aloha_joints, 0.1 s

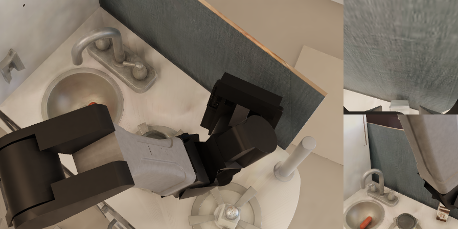R joints -30 112 49 25 -37 -25, 418 -143 130, 85 20 -49, 23 -97 0, 62. Camera 96 -246 1054, 25 20 -95, 63 -78 0
[-0.529, 1.956, 0.854, 0.444, -0.647, -0.434, 0.83]

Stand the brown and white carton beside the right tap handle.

[-0.523, 2.006, 0.839, 0.505, -0.641, -0.429, 0.83]
